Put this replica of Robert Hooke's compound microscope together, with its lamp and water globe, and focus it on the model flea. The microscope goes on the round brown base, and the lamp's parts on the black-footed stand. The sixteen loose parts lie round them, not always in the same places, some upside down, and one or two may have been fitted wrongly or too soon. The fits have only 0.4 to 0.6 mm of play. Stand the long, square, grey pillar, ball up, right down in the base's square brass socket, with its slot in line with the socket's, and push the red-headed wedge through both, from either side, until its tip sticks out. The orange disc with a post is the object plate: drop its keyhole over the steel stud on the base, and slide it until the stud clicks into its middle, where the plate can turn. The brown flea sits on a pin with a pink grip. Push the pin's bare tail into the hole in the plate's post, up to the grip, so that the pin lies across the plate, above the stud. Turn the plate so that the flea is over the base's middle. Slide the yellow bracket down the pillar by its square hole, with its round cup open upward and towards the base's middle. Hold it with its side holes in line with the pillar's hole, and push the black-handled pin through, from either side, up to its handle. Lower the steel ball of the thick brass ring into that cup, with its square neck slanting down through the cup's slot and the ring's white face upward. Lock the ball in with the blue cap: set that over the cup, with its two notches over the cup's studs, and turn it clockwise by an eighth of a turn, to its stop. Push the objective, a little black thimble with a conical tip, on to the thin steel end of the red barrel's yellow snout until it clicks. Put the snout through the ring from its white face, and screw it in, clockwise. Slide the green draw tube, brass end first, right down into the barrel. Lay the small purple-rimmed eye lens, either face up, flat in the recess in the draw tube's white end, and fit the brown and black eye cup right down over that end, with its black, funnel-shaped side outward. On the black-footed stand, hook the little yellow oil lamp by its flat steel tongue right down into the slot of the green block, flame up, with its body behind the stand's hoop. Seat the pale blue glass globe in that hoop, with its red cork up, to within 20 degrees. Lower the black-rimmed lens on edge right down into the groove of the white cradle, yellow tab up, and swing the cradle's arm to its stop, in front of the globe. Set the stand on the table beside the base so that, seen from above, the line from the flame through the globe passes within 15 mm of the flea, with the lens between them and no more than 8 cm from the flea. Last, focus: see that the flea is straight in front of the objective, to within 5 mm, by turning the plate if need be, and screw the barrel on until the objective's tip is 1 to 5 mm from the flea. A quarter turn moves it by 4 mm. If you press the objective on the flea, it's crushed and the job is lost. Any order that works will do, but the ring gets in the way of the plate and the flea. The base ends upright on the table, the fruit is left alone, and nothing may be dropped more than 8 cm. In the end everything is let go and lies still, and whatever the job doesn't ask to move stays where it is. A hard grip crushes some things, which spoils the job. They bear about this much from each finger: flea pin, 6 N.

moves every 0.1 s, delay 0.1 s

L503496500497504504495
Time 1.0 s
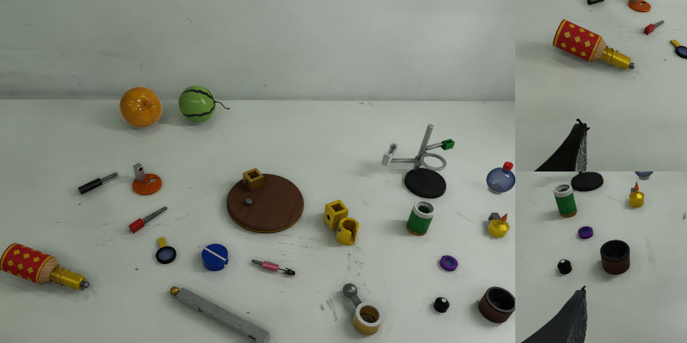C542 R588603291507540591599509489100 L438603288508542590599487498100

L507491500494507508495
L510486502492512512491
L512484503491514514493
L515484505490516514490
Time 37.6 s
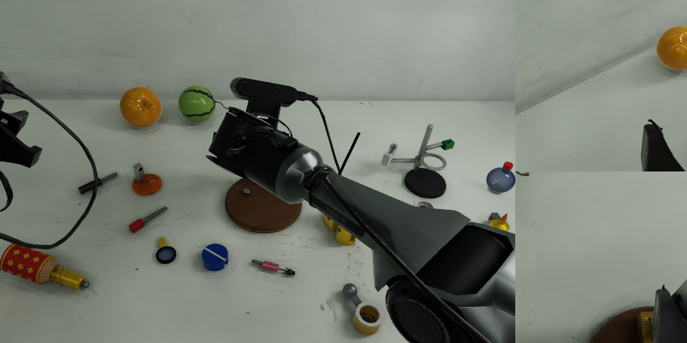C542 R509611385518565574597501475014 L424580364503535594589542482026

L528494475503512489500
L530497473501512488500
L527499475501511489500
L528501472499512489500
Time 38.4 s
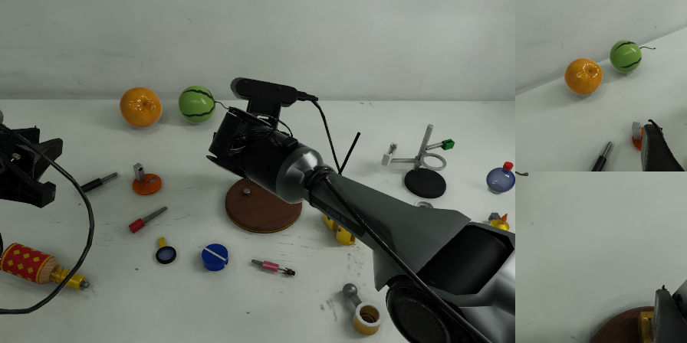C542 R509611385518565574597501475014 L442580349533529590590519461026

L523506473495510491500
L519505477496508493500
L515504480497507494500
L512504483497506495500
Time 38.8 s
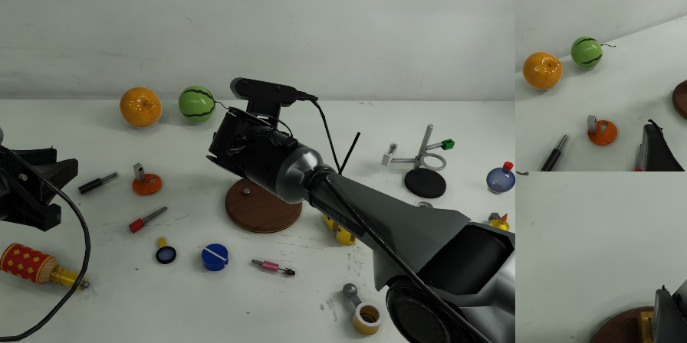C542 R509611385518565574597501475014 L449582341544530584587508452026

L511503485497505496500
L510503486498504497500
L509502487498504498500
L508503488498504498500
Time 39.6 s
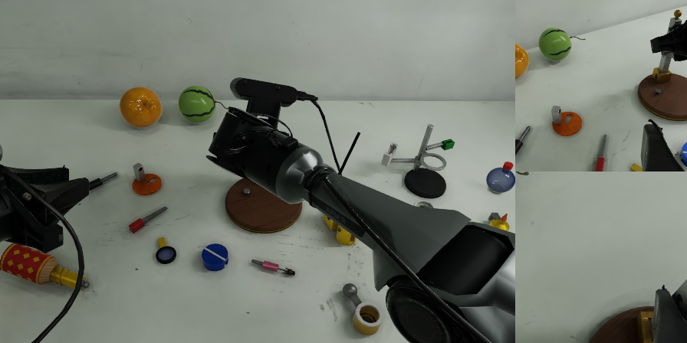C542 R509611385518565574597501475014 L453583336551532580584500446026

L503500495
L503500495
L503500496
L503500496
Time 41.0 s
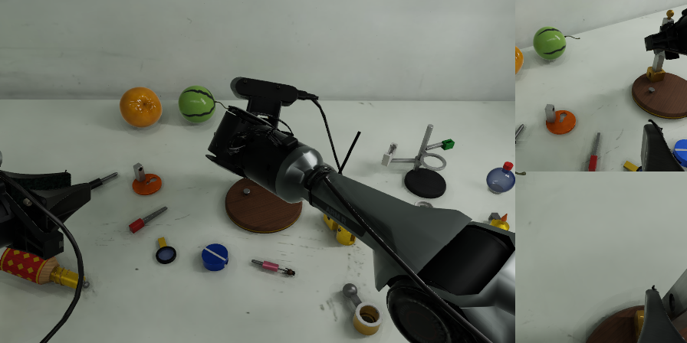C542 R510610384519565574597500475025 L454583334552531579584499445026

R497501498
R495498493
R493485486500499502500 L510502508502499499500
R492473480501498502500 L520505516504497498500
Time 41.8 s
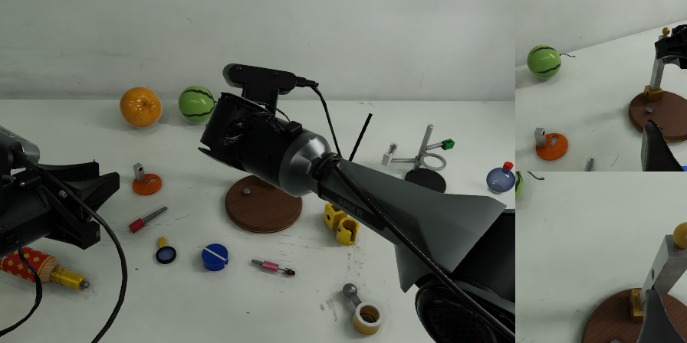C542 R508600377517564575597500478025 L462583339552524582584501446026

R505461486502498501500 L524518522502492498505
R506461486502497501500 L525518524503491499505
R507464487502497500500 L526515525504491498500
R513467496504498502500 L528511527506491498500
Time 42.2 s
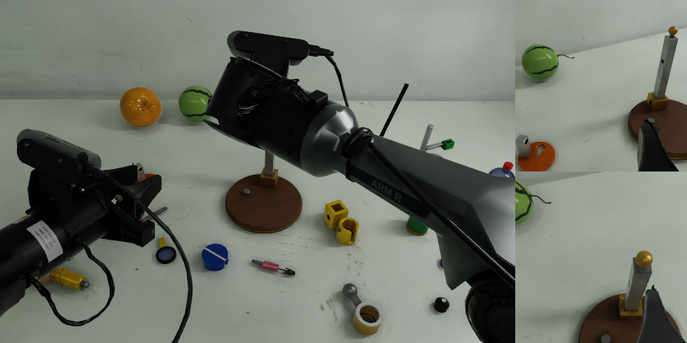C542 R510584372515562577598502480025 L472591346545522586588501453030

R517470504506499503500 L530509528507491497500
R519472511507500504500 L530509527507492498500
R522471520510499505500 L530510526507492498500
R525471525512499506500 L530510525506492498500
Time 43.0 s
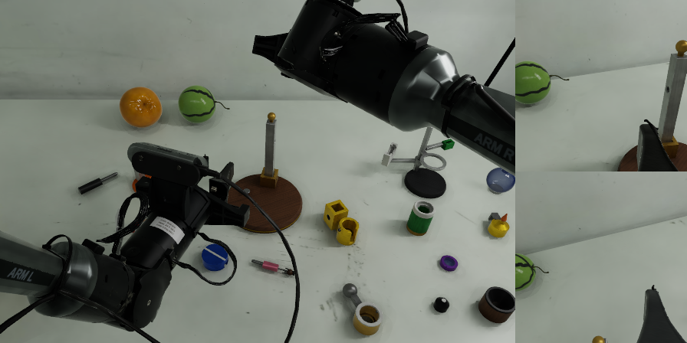C542 R523567378511550586598511481025 L490598360534510594594501466030

R525472521512497506500 L530510523506493498500
R519478517510498505500 L521507516504495499500
R519477514510497505500 L519507513504495499500
R522476513510496505500 L519507514504495498500
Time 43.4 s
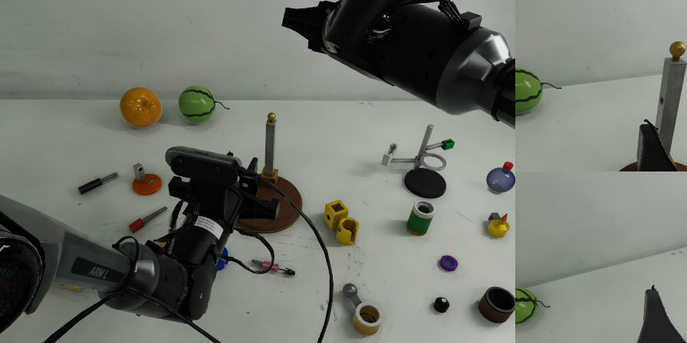C542 R531560383508541591597516484025 L498601367528505596596501472030

R526471514512496505500 L524508516505494498500
R520477512509497504500 L517507511503496499500
R520476509509496504500 L509504505502497500500
R522475506510495504500 L502501502
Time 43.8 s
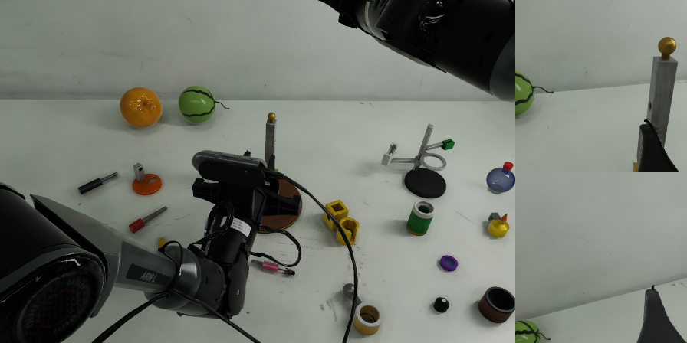C542 R538552386505532595597521488025 L504604371524501597597500476030

R527471506512494504500 L501499501
R520478506509495504500
R520478502509494503500
R523477498509492503500
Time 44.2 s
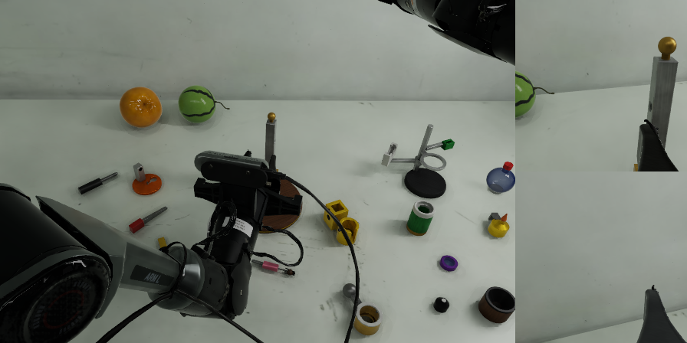C542 R547544387500522597597525494025 L504604371523500597597501477030

R528473496510491503500
R530471490511490503500
R529473484510489502500
R526476481509488502500
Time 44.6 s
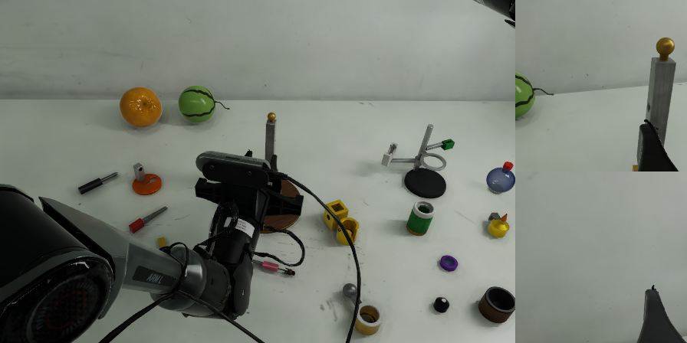C542 R557535385492512599596526504025 L504604371523500597597501477030

R523481475507486500500
R521486469505485500500
R518491466504485500500
R514498463501485500500
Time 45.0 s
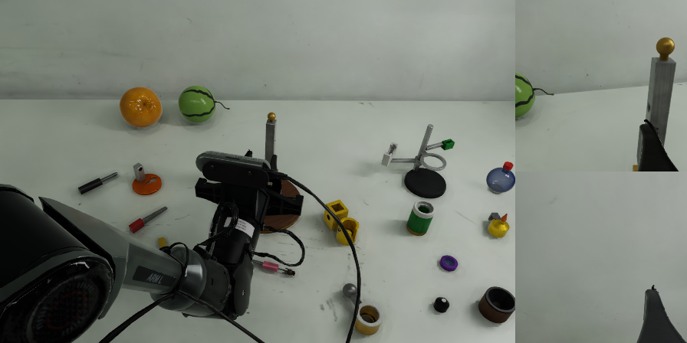C542 R567528375478504598595525520025 L504604371523500597597501477030

R510503460499485499500
R508507458497485499500
R504512458495486500500
R501517459494487500500
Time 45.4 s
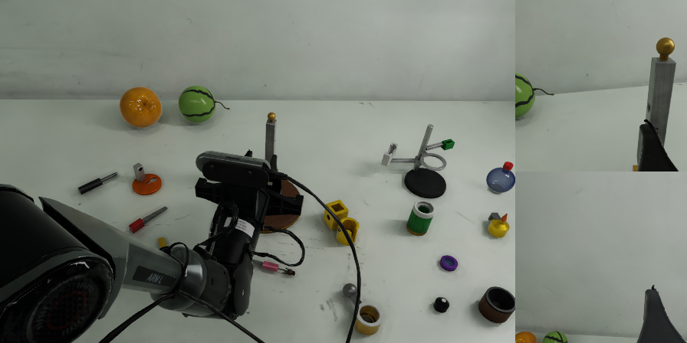C542 R571528363466505594592523532025 L504604371523500597597501477030

R500519460493488500500
R497527467493489499500
R495535474494489498500
R494535481495491498500
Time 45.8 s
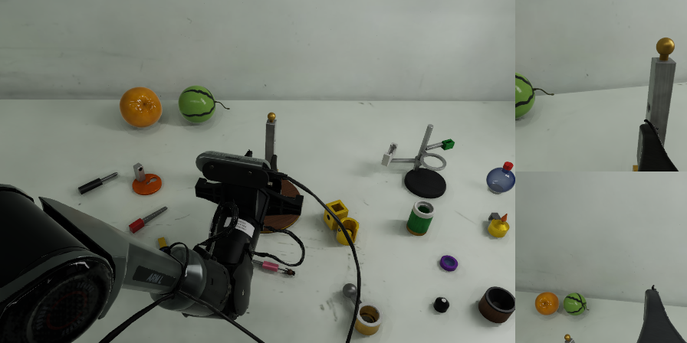C542 R572535350456512589589523541025 L504604371523500597597501477030

R493537489497492496500
R492536494499494496500
R491539496500494496500
R493527499500496498500
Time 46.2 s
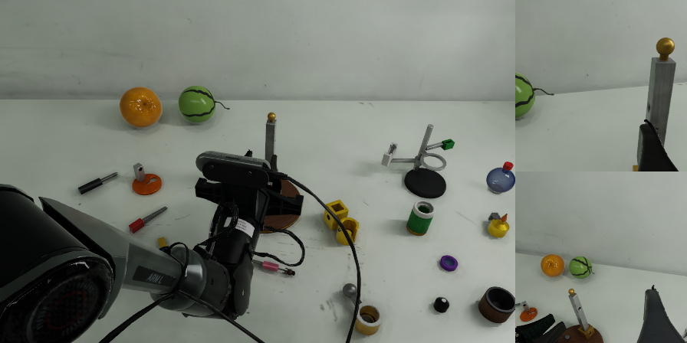C542 R570548346451519585587517546025 L504604371523500597597501477030

R493528498499496498500
R492533497499495498500
R491541496499495497500
R492531498499496499500
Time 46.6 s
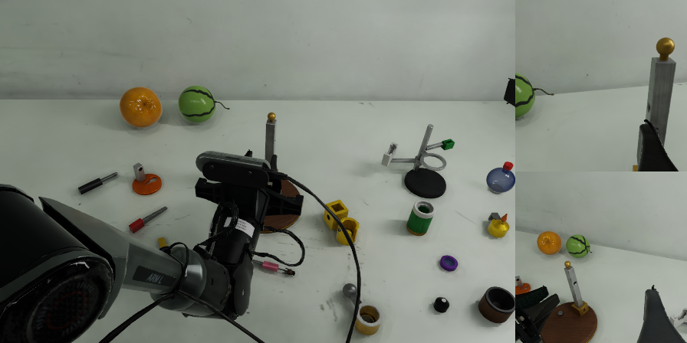C542 R568558344449523583586511549025 L504604371523500597597501477030

R492529496500496498500
R492530494500496498500
R491534493500496497500
R492529494499496499500
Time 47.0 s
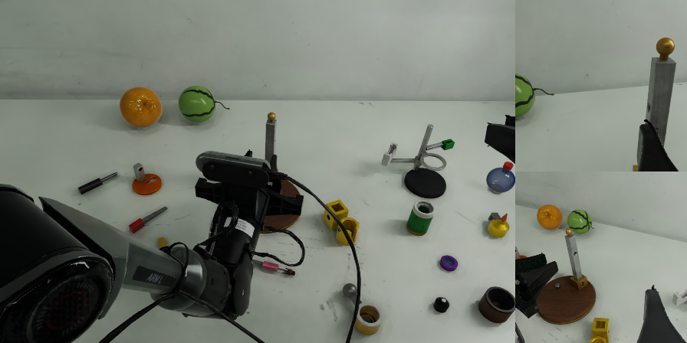C542 R566569341448527581585505552025 L504604371523500597597501477030

R493523495499497500500
R494518496500498501500
R494515496500498501500
R495512497
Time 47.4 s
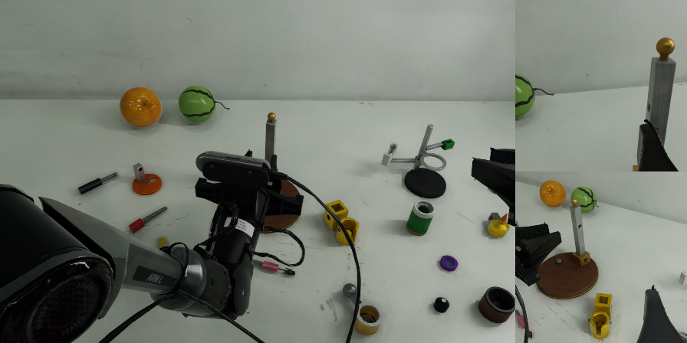C542 R565577338448531580584501555025 L504604371523500597597501477030

R496509498499498502500
R496508499499499503500
R496508499499499503500
R496509498499499503500
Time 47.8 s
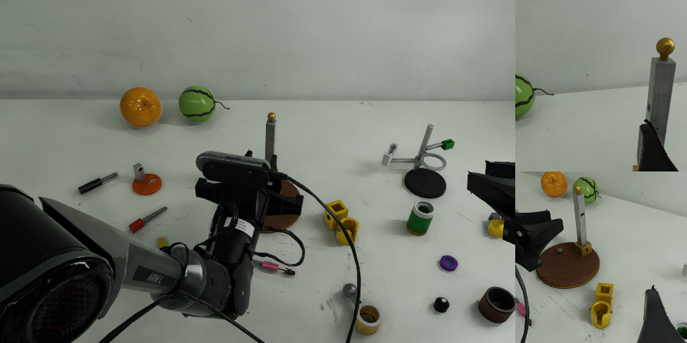C542 R564581337448532579583499556025 L504604371523500597597501477030

R496508499500499503500
R497505500500499504500
R497501502500499504500
R497499502500499505500
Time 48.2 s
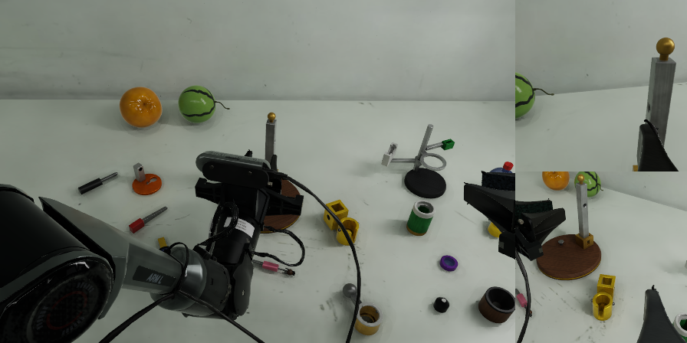C542 R564583336447533578583497556025 L504604371523500597597501477030

R498499502499500505500
R498499502499500505500
R498499502499500505500
R498499502500500504500
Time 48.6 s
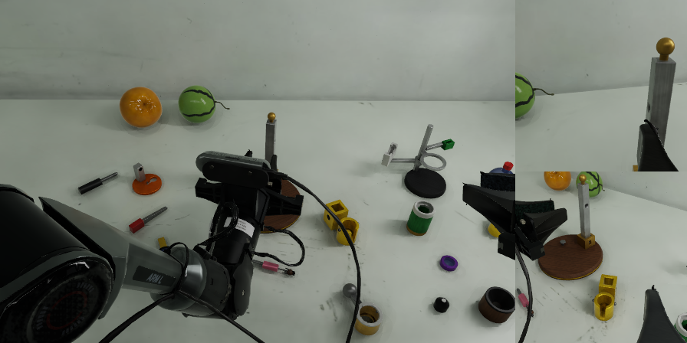C542 R563583336447533578582498557025 L504604371523500597597501477030

R499498502
hold
hold
hold
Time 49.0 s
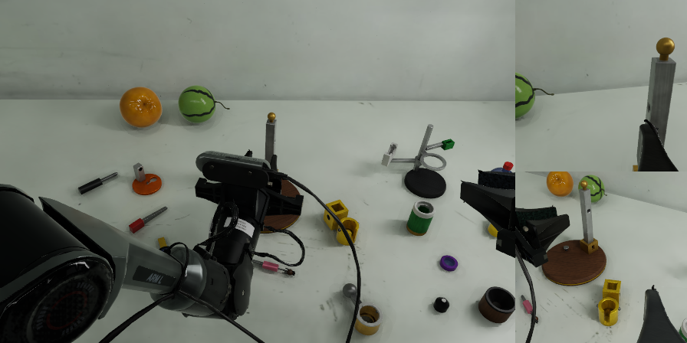C542 R563583336446531578582501557025 L504604371523500597597501477030

L502505509
L503510517
L504514523
L503516523
L502514518
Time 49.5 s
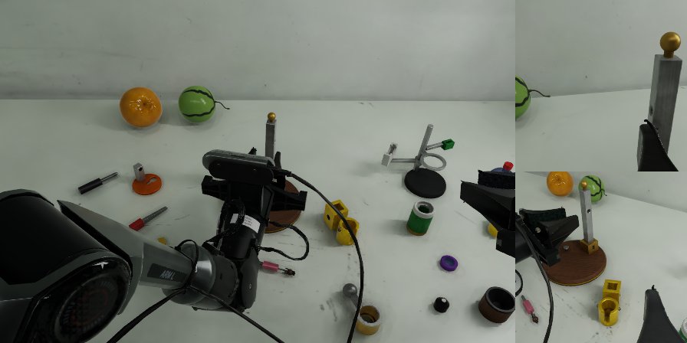C542 R563583336446531578582501557025 L506606376522498598598500478030

L503512515
L503510513
L502509512
L501509510
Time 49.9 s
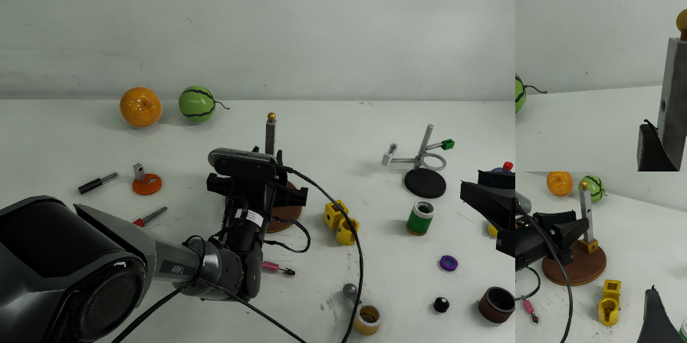C542 R563583336446531578582501557025 L507609380522498598598500478030

L501507508
L501507508
L501507508
L501507509
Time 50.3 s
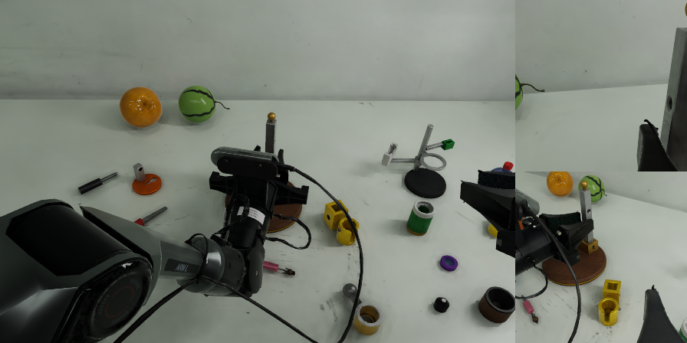C542 R563583336446531578582501557025 L508611383522499598598500478030

L500506507
L500505504
L500504502
L499503502
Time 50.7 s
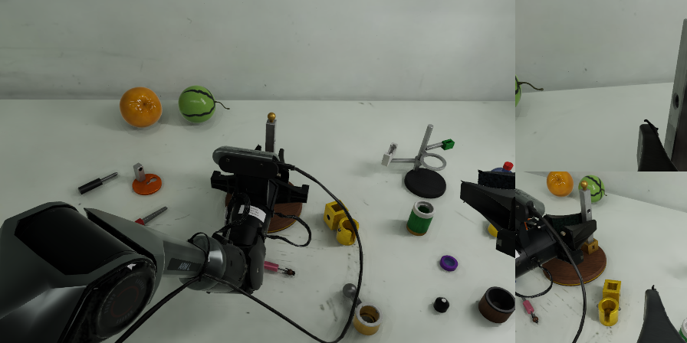C542 R563583336446531578582501557025 L508612384522499598598500478030

L499503502
L499503502
L499502501
hold
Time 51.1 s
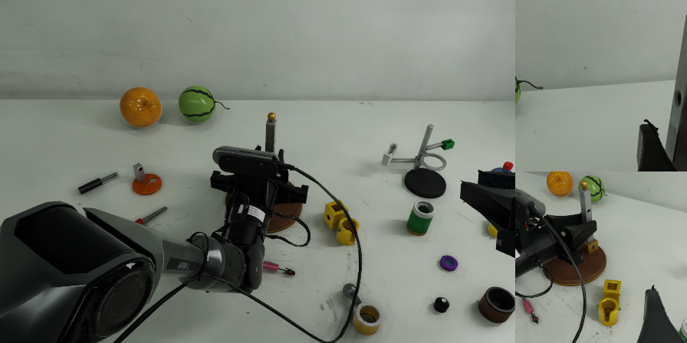C542 R563583336446531578582501557025 L508612384522500597597500478031

hold
hold
hold
L500500500500500499470
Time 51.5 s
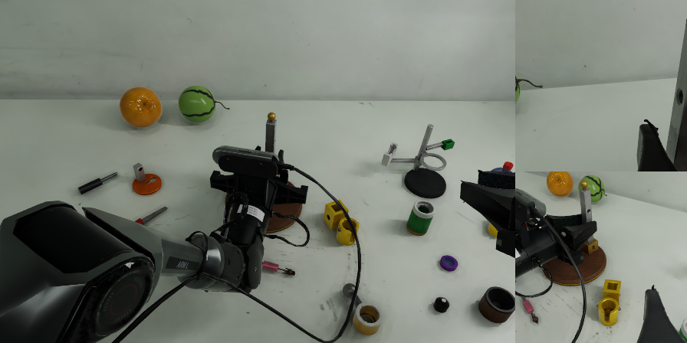C542 R563583336446531578582501557025 L508612384523500597597501477031

L500500500500500499470
L500500500500500499483
L499500500500500499487
L499500500500500499487
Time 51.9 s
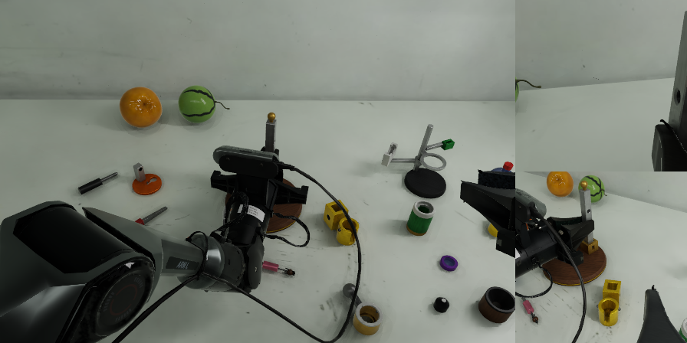C542 R563583336446531578582501557025 L508612384523500597597501477014

L499500500500500499487
hold
hold
hold
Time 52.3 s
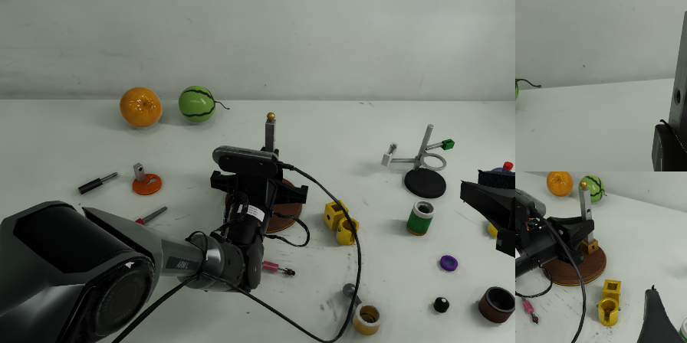C542 R563583336446531578582501557025 L508612384523500597597500477014

hold
L502499500500505501490
L504498499501511501490
L507498498500516501490
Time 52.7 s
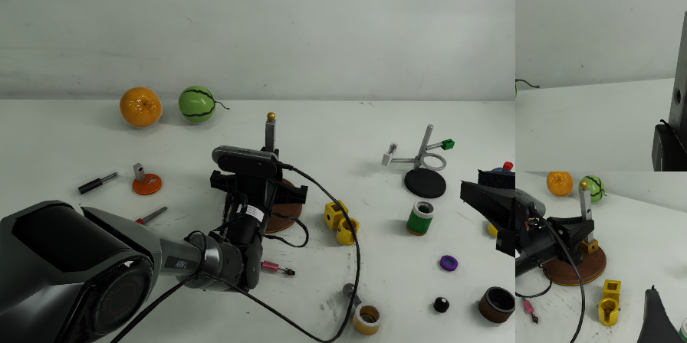C542 R563583336446531578582501557025 L508612384525500597597500475014

L508498497500519500490
L508498496500520500490
L509498496500520500490
L506498496499513500490
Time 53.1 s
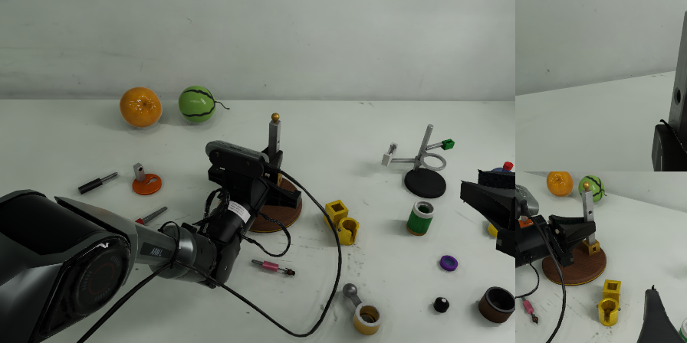C542 R563583336446531578582501557025 L510612384544499590590500456014

L504498497499507500490
L502498498
L502498499
L503498499
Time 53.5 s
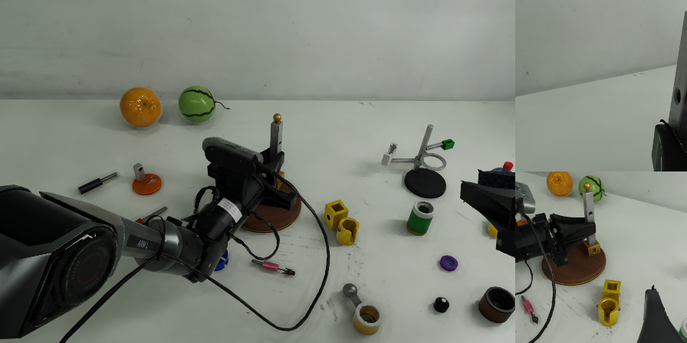C542 R563583336446531578582501557025 L511612384551499586586500449014

L503498498
L502499499
hold
hold
hold
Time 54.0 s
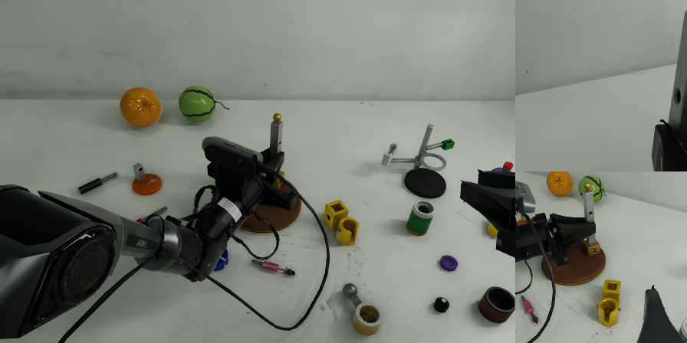C542 R563583336446531578582501557025 L510612384551500586586500449014

hold
hold
L499499500500495500490
L498498501500489500490
L497498502500484500490
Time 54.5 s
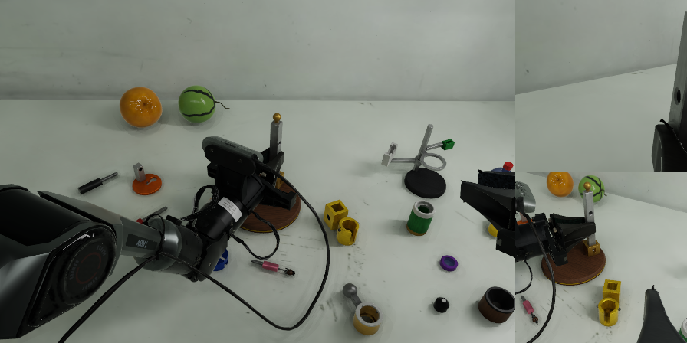C542 R563583336446531578582501557025 L510612384550500587587499450014

L494499503501481501490
L492499504501480500490
L490499505501480500490
L488499506501479500490
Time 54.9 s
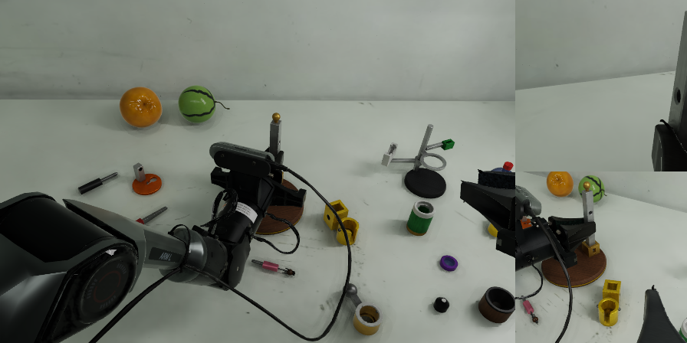C542 R563583336446531578582501557025 L510612384531501595595499469014

L486499506502478501490
L485499506502477501490
L483498506502477501490
L482498505502477502490
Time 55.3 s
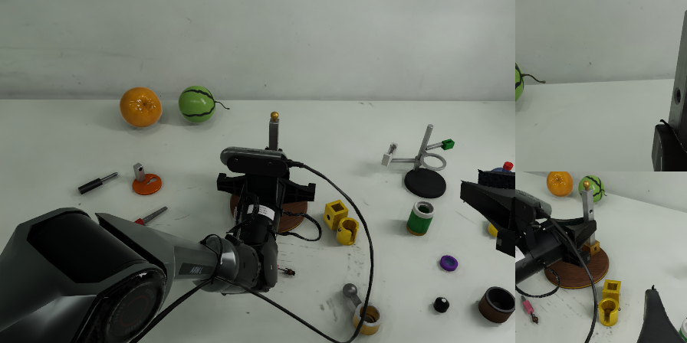C542 R563583336446531578582501557025 L509612384514501599599499486014

L481499504501477502490
L480498503502476502490
L479498503501476502490
L478498502501476502490
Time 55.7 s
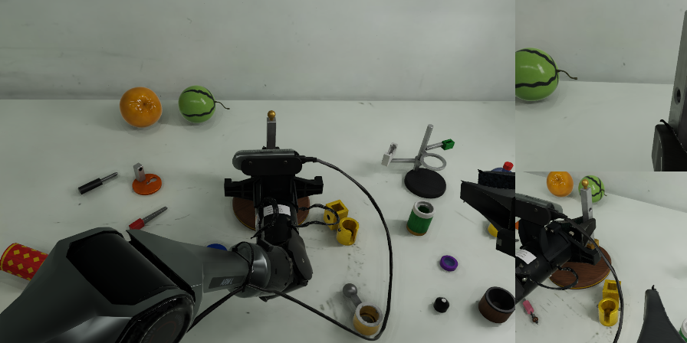C542 R563583336446531578582501557025 L508612385494501600600499506014

L478499501501477502490
L481499500501483503490
L483499500501488503490
L485500500501492503490
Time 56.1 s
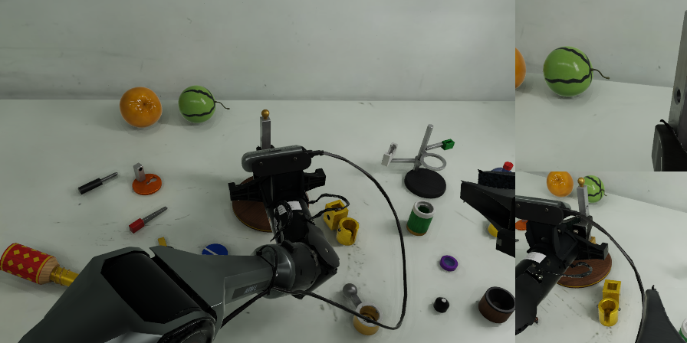C542 R563583336446531578582501557025 L505612385478501597597498522014

L487500500501494503490
L487499500501494503490
L487499500501494503490
L488500501501495503490
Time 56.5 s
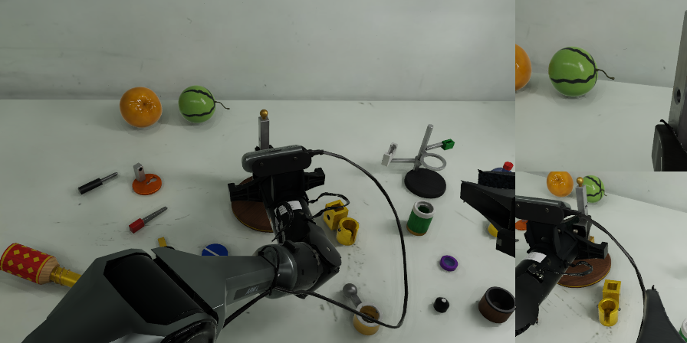C542 R563583336446531578582501557025 L505612385475501597597499525014

L490500501501496502490
L492500501501497501490
L493500501
L493499501
